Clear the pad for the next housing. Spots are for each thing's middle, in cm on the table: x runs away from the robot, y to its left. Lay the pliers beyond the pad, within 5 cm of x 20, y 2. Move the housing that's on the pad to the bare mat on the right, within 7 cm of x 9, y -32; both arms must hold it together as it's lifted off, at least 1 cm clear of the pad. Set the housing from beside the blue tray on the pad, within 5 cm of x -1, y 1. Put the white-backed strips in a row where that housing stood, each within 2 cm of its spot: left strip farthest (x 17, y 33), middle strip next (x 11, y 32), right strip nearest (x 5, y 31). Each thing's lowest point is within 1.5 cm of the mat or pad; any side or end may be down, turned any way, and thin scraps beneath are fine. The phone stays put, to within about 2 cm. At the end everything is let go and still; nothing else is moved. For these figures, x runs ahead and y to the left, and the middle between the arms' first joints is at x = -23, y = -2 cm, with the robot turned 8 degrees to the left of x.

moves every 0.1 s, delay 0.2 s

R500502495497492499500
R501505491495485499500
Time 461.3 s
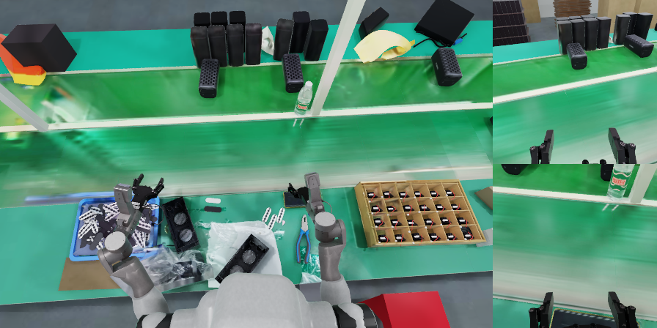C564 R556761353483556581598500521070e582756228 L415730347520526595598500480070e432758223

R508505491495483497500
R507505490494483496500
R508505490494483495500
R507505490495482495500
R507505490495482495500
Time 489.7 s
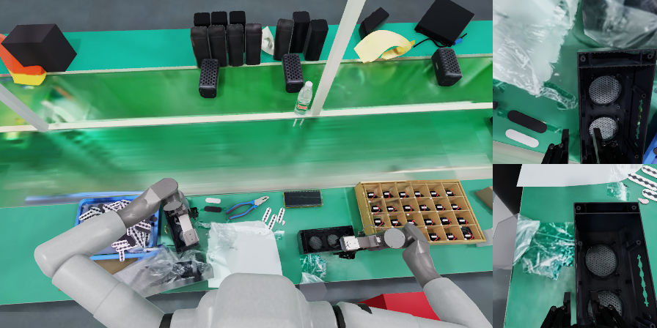C564 R589781288443582496492500600025e635684222 L444773317504600492408500460030e390672269

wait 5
R500487500 L500506502
R500475500 L500512504500501500500
R500468504502500501500 L500512503
R500467503503501501500 L499510501
R501468503503502500500 L499510500
R500470503503501500500e496487488 L499510500
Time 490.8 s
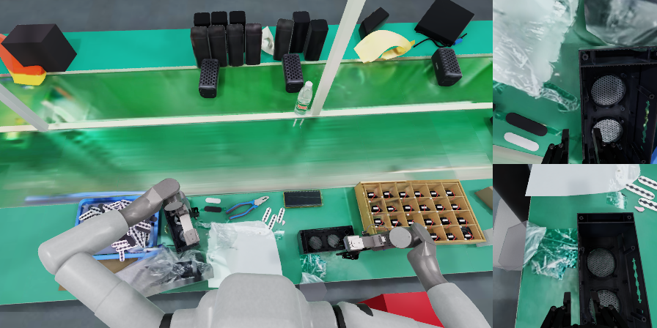C564 R589770287442581496492499600025e634683217 L445777318504600492408501461030e391673271

R500481503e498486495 L499506500
R501495499 L499506501e499508501
L499508501e499510502
L500506500500500500469
R499498501 L500502501500500500469
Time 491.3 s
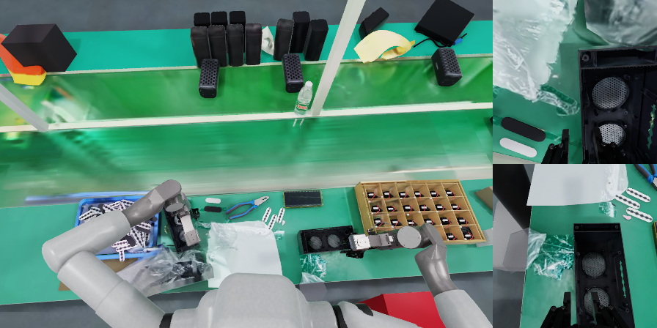C564 R589762287442582498493497600025e633680213 L444781318504600492408500461030e391675272

L500500501500500500482
L500500501500500500495
L500500501500500500495
L500500501500500500495
L500495501
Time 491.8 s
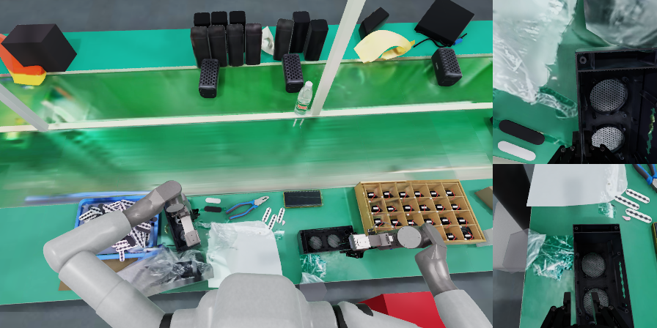C564 R589762287442581499493497600025e633679213 L444781317504600492408500462005e391676272

L500490501
Re500491503 L500486501
Re500490503 L500487501
R501502497 L500489501
L500491501
L500491501
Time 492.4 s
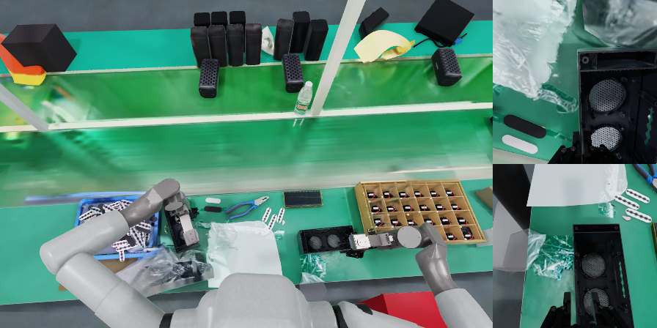C564 R589762287442581498493497600025e633678214 L444776318504600492408500462004e390674271

L500492501
L500492501
Re500491503 L500493500
Re500491503 L500496500
R500501498 L500498500
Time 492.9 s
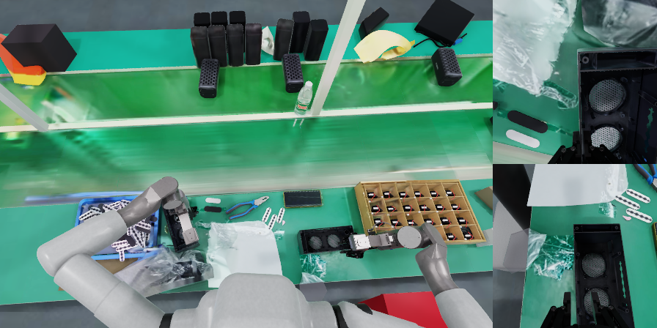C564 R589761288442581499493496600025e633677214 L444773318504600492408500462004e390673270

R500500501
hold
hold
hold
hold
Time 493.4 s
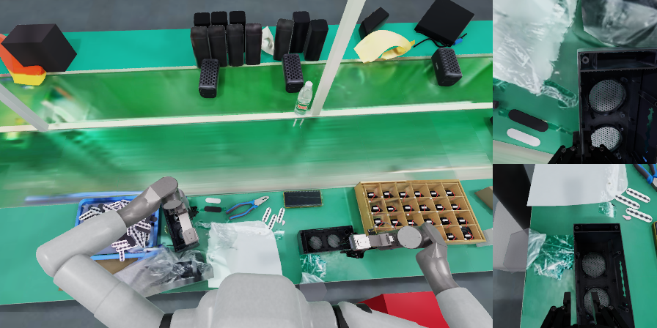C564 R589762287442582498493497600025e633675215 L444773318504600492408500462004e390673270

L512497504500495500496
L525494509500490500496
L531494507500489501496
L531495502500489501496
L532497496500489500496
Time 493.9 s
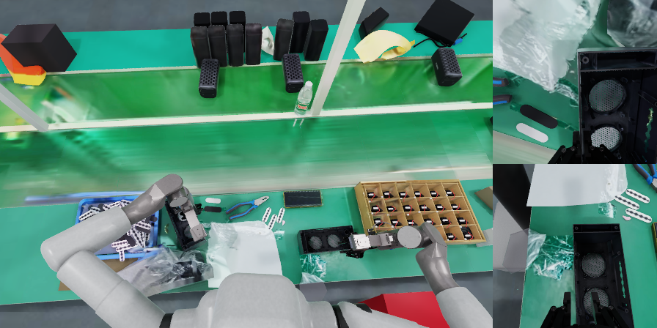C564 R589762287442581498493497600025e633675215 L452771320505600492413500450004e394671274

L533499492500488500496e517490513
L533500489500488500496e518489513
L530500489501489501496
L530500487500489501496
L531501485500489500496
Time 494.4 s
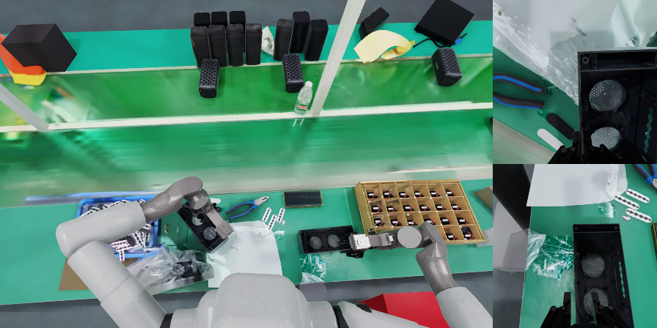C564 R589762287442581499493497600025e633675215 L469769317506600494428500431004e401669281

L531502485500489500496
L530502483500490500496
L530503483500490500496
L529504481499490500496
L529505480500490500496
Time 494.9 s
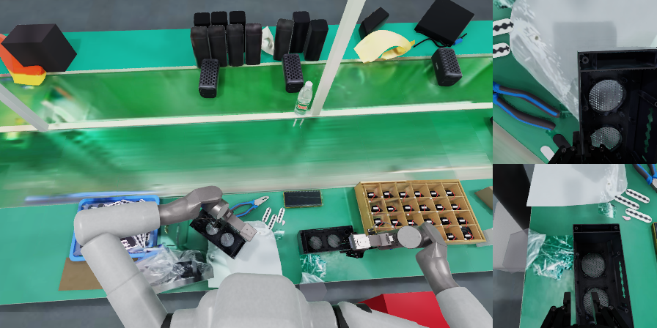C564 R589762287442581499493497600025e633675215 L484770310507600496445500417004e409670287

L528506479500490500496
L527507477499491500496
L526508476499491499496
L516505484500495499496
L513506486499496500496
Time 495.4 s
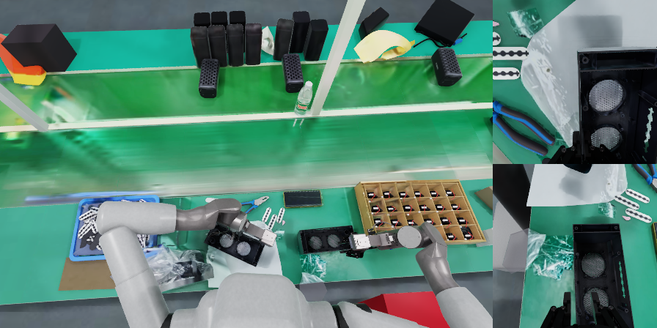C564 R589762287442581499493497600025e633675215 L498772300508600497463500407004e417678293

L514507487500494500496
L515508485500495500496
L509505489e510503504
L506507492e509496503
L503509499501499500496
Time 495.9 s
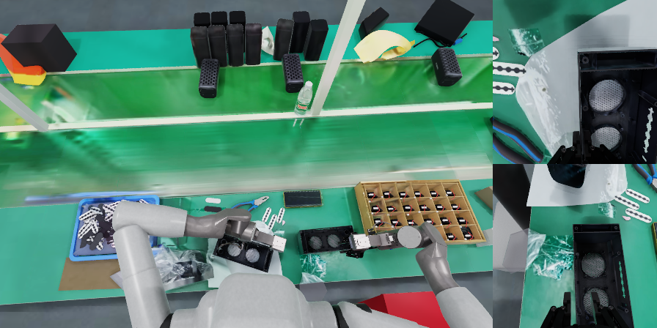C564 R589762287442581499493497600025e633675215 L504775294508600497470500405004e421686295

L503510497
L502508496e507497502
L502507497500499500496e508492503
L501507501
L502507499500499501496
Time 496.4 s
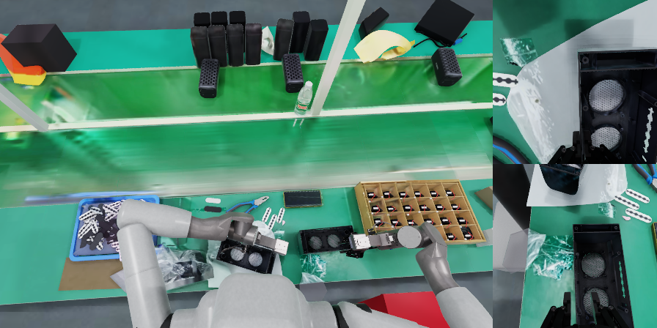C564 R589762287442581499493497600025e633675215 L505779292509600498472500404004e424686296

L502506498
L501504499500500500522e506492501
L501502499500500500522e505491501
L498501500500500501516
hold
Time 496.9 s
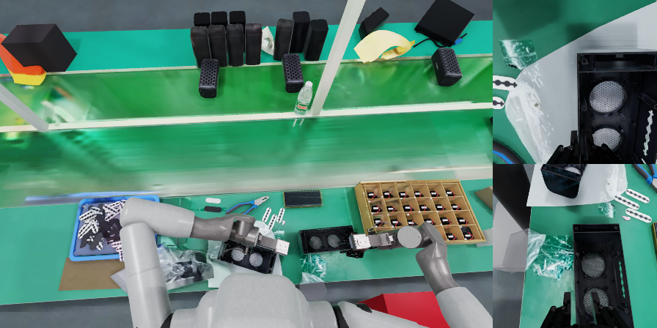C564 R589762287442581499493497600025e633675215 L506781292509600498473500404023e426685297

hold
hold
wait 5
L501487500
L501474500
L504471504501496498500
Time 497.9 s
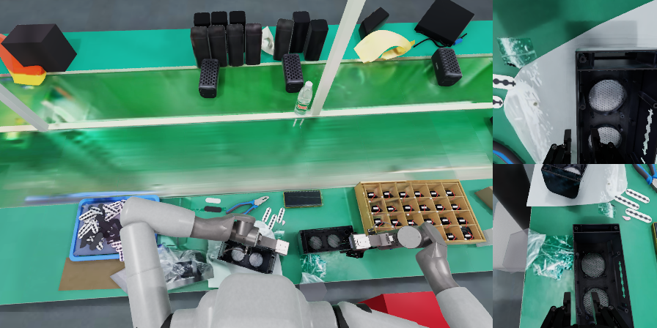C564 R589762287442581499493497600025e633675215 L506780292508600497473499404025e426683297

L505475507500491497500e494486497
L509488507499487495508e495498498
L510498514501484495508
L510505510500482495505
L511506509500482494500e496515499
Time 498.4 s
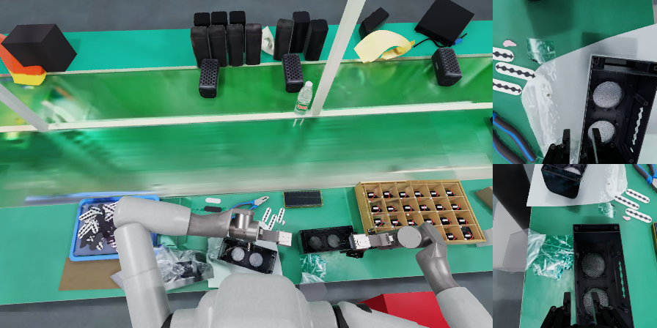C564 R589762287442581499493497600025e633675215 L509771295514599499491500400032e424680296

L510506508500483494500e498505500
L509506510500483494500
L509507510501482495500
L509507510501482495500e506494502
L510507509501483495500e507495502
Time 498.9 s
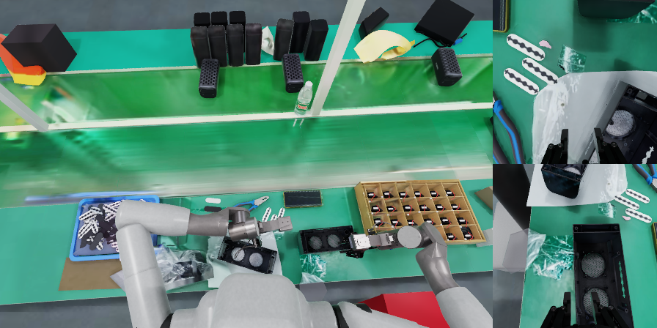C564 R589762287442581499493497600025e633675215 L514774300524597507525500403032e423686296

L508506512503483496500
L509507509502483495500
L510508507502483495500
L510508507503483496500
L511507506502483496500
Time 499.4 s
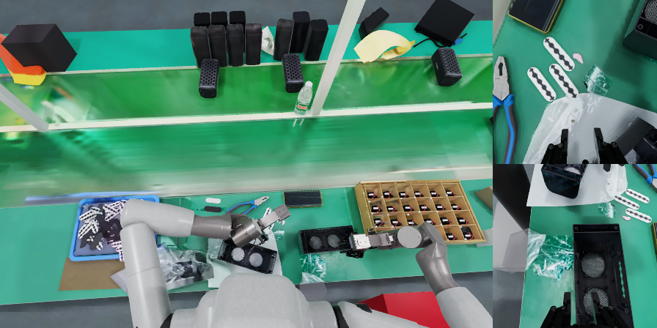C564 R589762287442581499493497600025e633675215 L520777306529594520556500417032e426689297

L511507506502483496500e510525500
L511507508504483496500e511526500
L511507505503485496500
L510505504502488497500
L508504504502490497500
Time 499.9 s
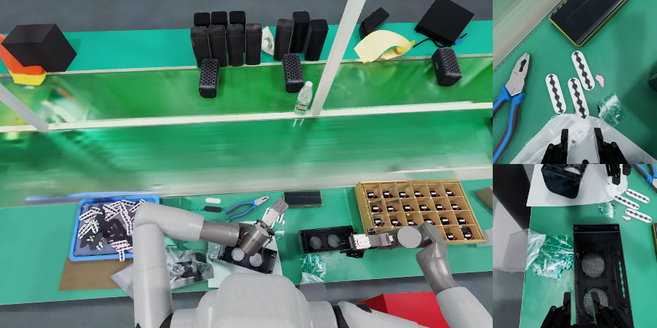C564 R589762287442581499493497600025e633675215 L524780311526590535579501439032e432698298

L505502502501494498500
L504502501501495499500
L505502503502493499500
L506503503502492498500e513501501
L506503504502492498500e513499501
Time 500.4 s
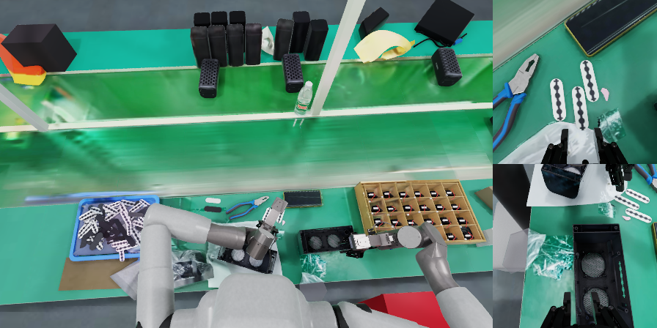C564 R589762287442581499493497600025e633675215 L526781313523588541587501451032e437702298

L504502504502495499500
L502501501
hold
hold
hold
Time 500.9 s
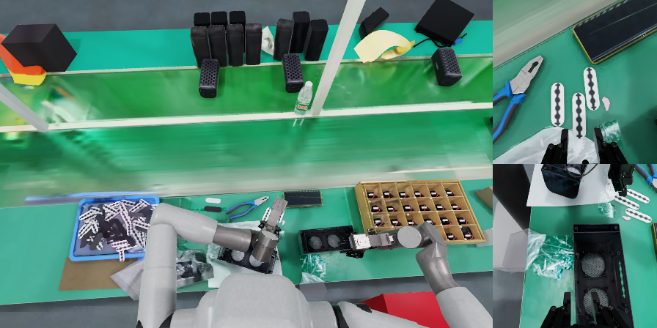C564 R589762287442581499493497600025e633675215 L528782314521587545591500458032e441703298

L502510504
L502521507500501500500
L500523504
L499519501
L501512499
L500508499
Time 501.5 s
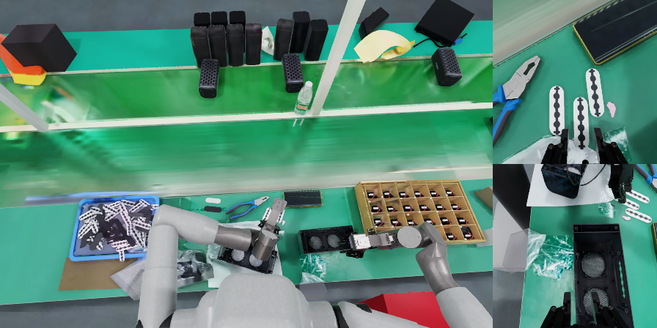C564 R589762287442581499493497600025e633675215 L529790316522587545590500457032e441706298

L501504500500500500480
L501501500500500500480
L501501499500500500488
L500500499500500500494
L500500499500500500494
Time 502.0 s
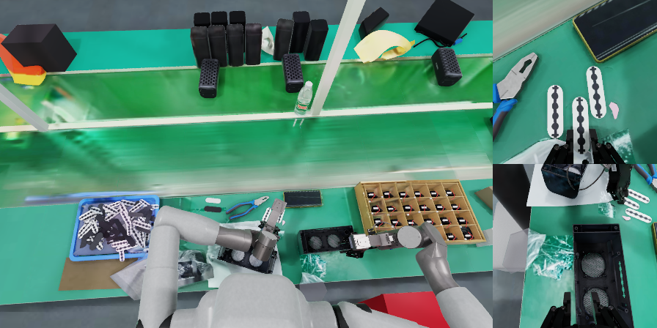C564 R589762287442581499493497600025e633675215 L529792316521587545590500457019e442707297

L500500499500501500494
L500495499500501500504
L500489500
L500480502
L500475502
L501483502
L501493502
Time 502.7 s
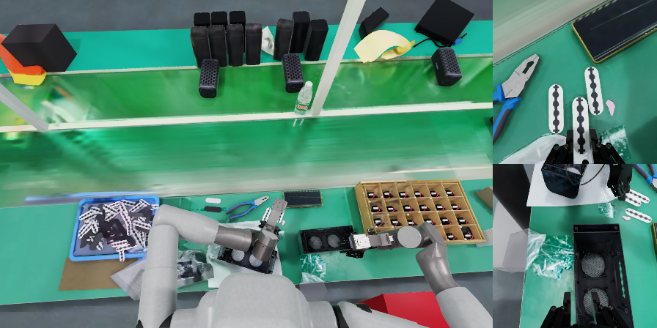C564 R589762287442581499493497600025e633675215 L528786316521587545590500457019e441704298

hold
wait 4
L487498501500503500500
L474495502500507500500
L467495504500509500500
L467496504500509500500
